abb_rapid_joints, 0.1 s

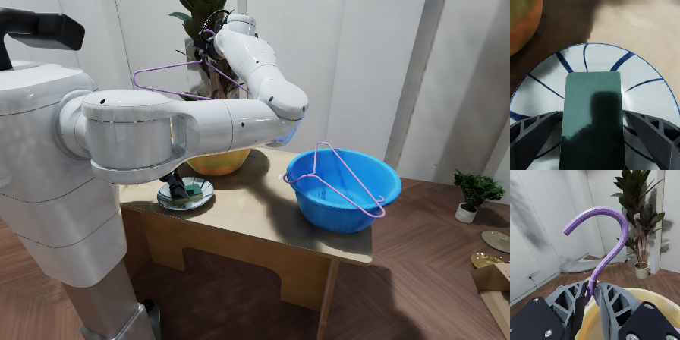R joints -9 -57 30 -82 97 39 -1, 607 39 475, 55 79 -28, 73 -62 -30, 14. L joints 16 -44 18 -109 -94 33 29, 397 46 41, 34 -33 -88, -70 -71 0, 78. Camera -286 -516 637, 79 33 -51, 38 -92 0
T_ROB_R: MoveAbsJ [-9.2,-56.7,29.7,-81.6,96.8,39.5,-0.8], vmax, fine, tool0;
T_ROB_R: g_MoveTo 13.5;
T_ROB_L: MoveAbsJ [16.4,-44.5,17.7,-109.1,-94.1,32.5,29.3], vmax, fine, tool0;
T_ROB_L: g_MoveTo 78.0;

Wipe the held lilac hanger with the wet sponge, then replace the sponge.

T_ROB_R: MoveAbsJ [-9.6,-49.8,30.2,-87.2,92.8,37.8,4.9], vmax, fine, tool0;
T_ROB_R: g_MoveTo 0.0;
T_ROB_L: MoveAbsJ [17.1,-45.4,18.0,-107.7,-93.4,31.9,28.8], vmax, fine, tool0;
T_ROB_L: g_MoveTo 38.3;
